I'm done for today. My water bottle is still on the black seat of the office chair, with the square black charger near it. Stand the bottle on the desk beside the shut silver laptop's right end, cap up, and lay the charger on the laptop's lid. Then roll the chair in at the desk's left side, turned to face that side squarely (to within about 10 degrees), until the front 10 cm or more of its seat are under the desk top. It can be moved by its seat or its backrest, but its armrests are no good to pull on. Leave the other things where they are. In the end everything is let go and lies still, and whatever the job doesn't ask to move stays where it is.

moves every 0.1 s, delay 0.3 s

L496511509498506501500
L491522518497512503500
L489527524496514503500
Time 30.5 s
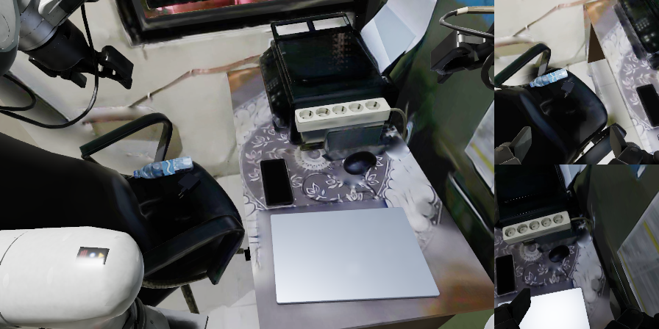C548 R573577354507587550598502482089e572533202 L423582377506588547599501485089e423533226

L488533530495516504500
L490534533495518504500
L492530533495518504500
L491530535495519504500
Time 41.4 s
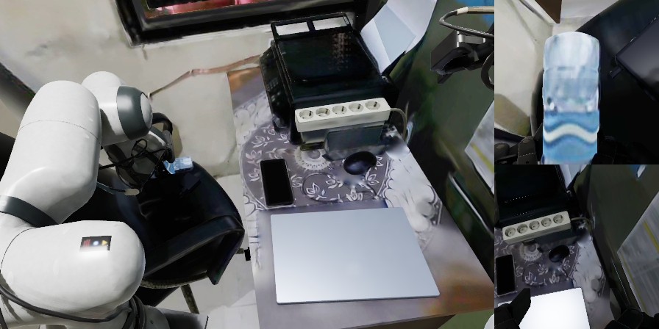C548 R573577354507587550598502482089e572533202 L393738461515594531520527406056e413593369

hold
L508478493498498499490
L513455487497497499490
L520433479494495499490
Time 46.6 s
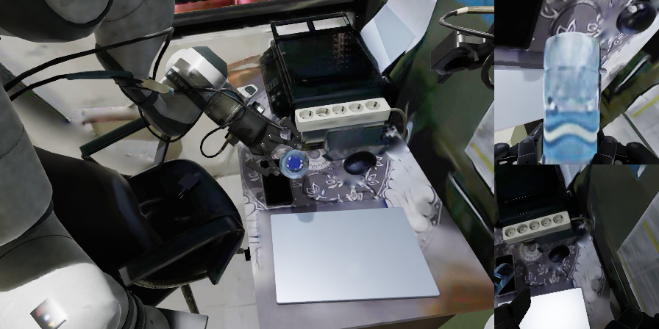C548 R573578354507587550598502482089e572533202 L512640368571556458569452554056e443513320

L530490488490488502490
L532492489489487502490
L537492487487486502490
L529494490490488503490
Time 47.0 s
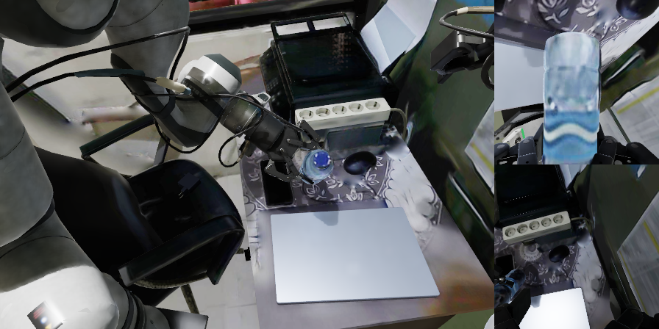C548 R573578354507587550598502482089e572533202 L525637362577548459562457566056e445513319

L530495489489488503490
L533494489489487503490
L537493487487486502490
L529494490490489503490e500497494
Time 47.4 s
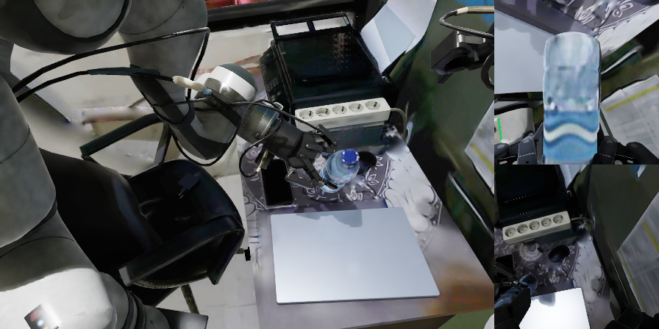C548 R573578354507587550598502482089e572533202 L536636358582542461554464576056e448514318

L529494489489489503490e501498494
L531493490488488502490
L536492491487486501490
L528494494489489502490
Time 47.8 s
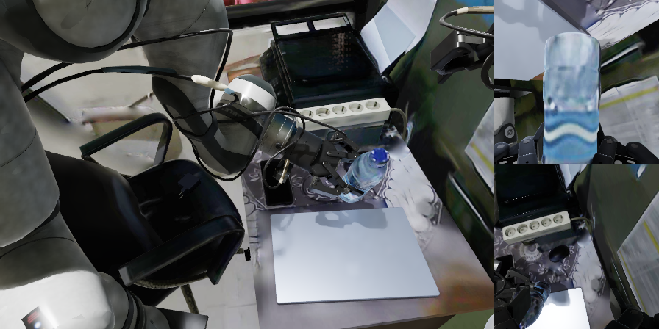C548 R573578354507587550598502482089e572533202 L547636353586537465546472584056e451515318

L530495492489489503490
L534495492488489503490
L540494490487488502490
L533495491489490503490
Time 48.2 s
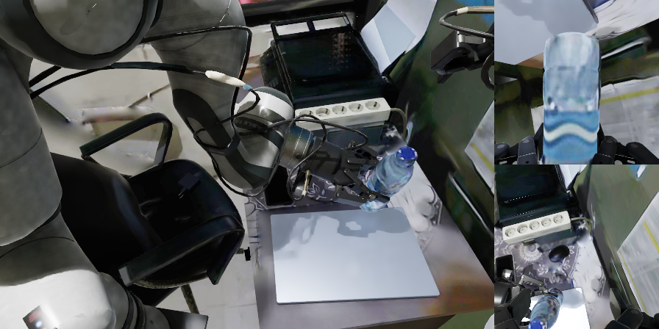C548 R573578354507587550598502482089e572533202 L557635348590531470537481591056e454516318

L534497490491491503490
L536498491491492503490
L540498490491492503490
L533499492492493503490
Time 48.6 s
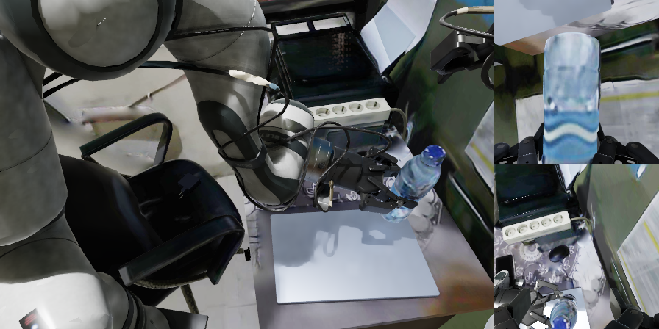C548 R573578354507587550598502482089e572533202 L568634344593526475528490595056e458518317

L535502491494495503490
L536505490496496504490
L541508489497497504490
L534506491498498504490
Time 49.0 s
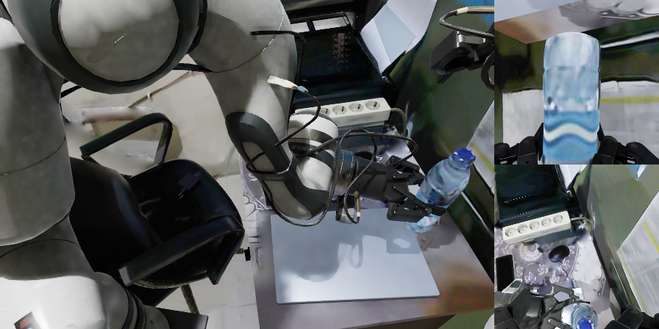C548 R573578354507587550598502482089e572533202 L579635340595523479522497597056e463520317

L527515494498498504490
L518521499499498504490
L513525502500498504490
L511523503501498503490
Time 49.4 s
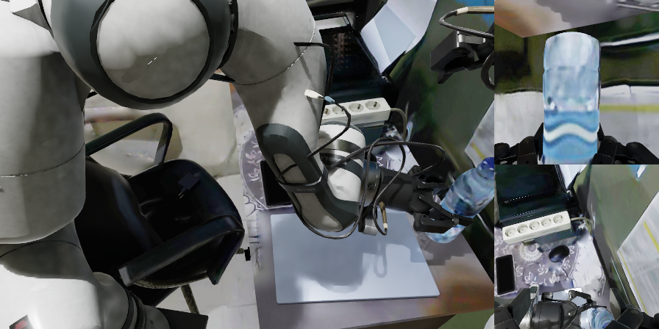C548 R573578354507587550598502482089e572533202 L590637335595523480521499598056e469524317

L508516503501499503490e508510506
L506511502e505507505
L504507503
L502505505
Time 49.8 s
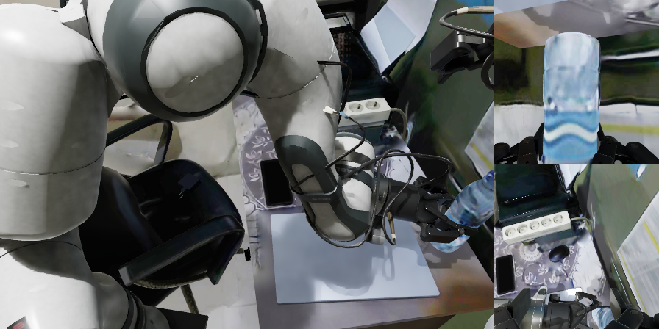C548 R573578354507587550598502482089e572533202 L593644334595524480520501598056e474529319

L500505506
L500504505
L500504504
L500504504
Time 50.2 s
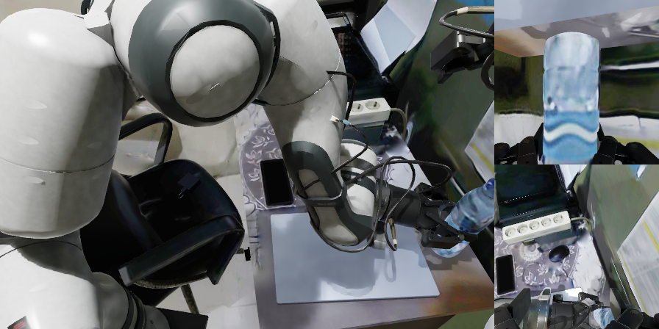C548 R573578354507587550598502482089e572533202 L595650334595524480521501598056e476532321

L499502504
L498502504
L498502504
L498502504
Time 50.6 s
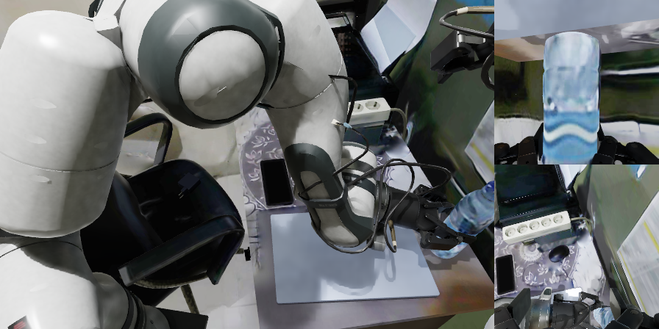C548 R573578354507587550598502482089e572533202 L595651334595524480521501598056e477534322

L498502504
L498502504
L498502504
L498502504
L498502503
L498502503
L498502502
L497502502
L497502501
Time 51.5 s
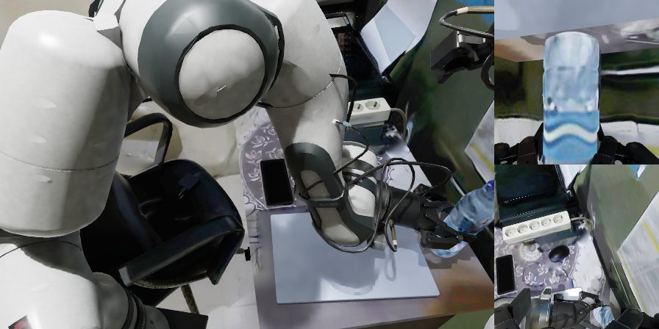C548 R573578354507587550598502482089e572533202 L595651335595524480520501598056e477534322

L497502501
L497502501
L497502501
L497502500
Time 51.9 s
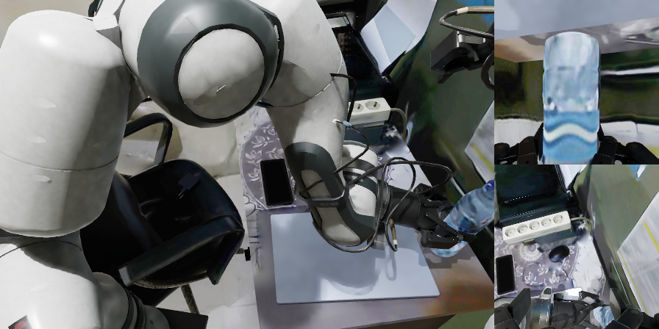C548 R573578354507587550598502482089e572533202 L595651335595525480520500598056e477534322

L498502500
L498502500
L498502500500500500534
L498502500500500500534
L498502500500500500533
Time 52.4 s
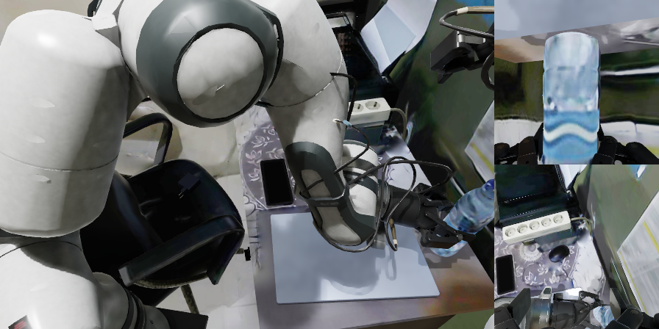C548 R573578354507587550598502482089e572533202 L595651335595525481520500598056e477534322

L500499497499500499525
L501497495499501498515
L502496494499501498506
L503496494
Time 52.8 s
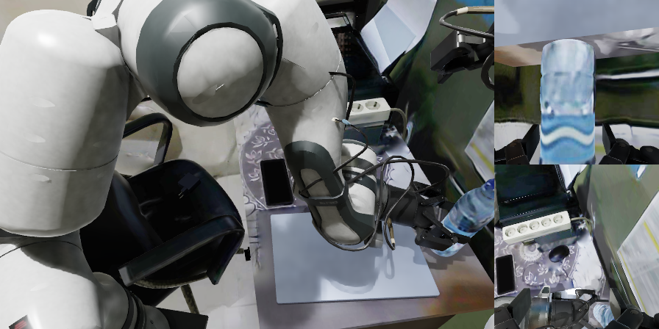C548 R573578354507587550598502482089e572533202 L594653336595527482519500598079e477534323

L503496494
L502496495
L501498497
hold
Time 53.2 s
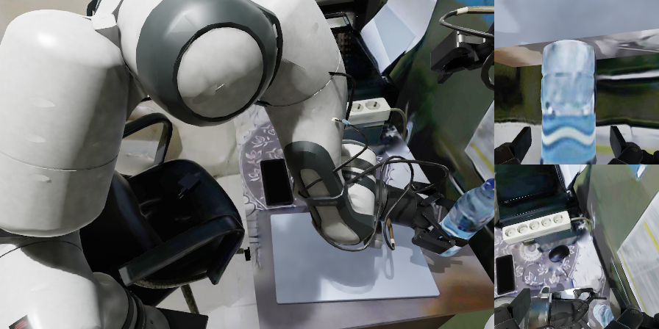C548 R573578354507587550598502482089e572533202 L594652336595527482519500598089e477534322

hold
hold
hold
hold
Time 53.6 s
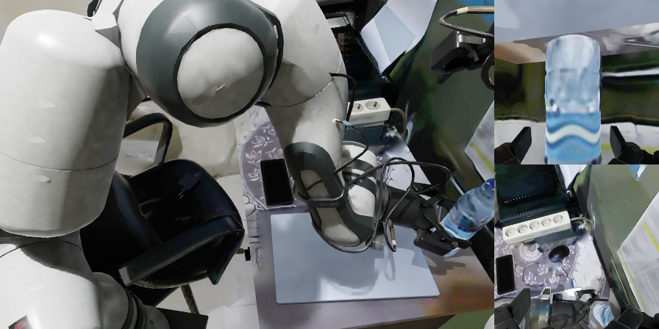C548 R573578354507587550598502482089e572533202 L595652335595525481520501598089e477534322

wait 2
L486496504
L472493507
L459488509
L462486508
L458484507502502502500
L455484507502503503500
